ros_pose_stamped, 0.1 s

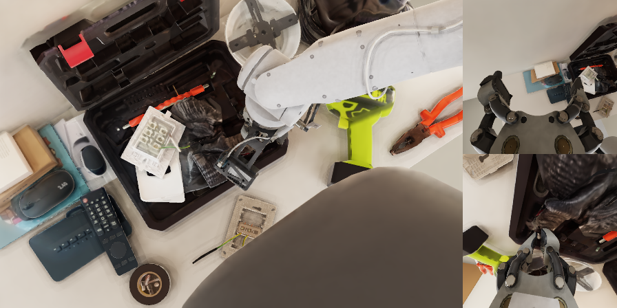R 351 -148 43, -2 8 -100, 94 35 1, 7. L 458 350 343, 79 -21 -58, -25 -97 1, 121. Camera 193 18 1012, 16 -10 -98, -54 -84 0
right_pose: {position: {x: 0.3515, y: -0.1475, z: 0.0433}, orientation: {x: -0.571, y: -0.820, z: -0.027, w: 0.033}}
right_gripper: {position: 0.0073}
left_pose: {position: {x: 0.4582, y: 0.3501, z: 0.3428}, orientation: {x: 0.882, y: -0.109, z: 0.454, w: 0.064}}
left_gripper: {position: 0.1206}

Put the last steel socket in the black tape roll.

right_pose: {position: {x: 0.3512, y: -0.1472, z: 0.0433}, orientation: {x: -0.571, y: -0.820, z: -0.028, w: 0.032}}
right_gripper: {position: 0.0000}
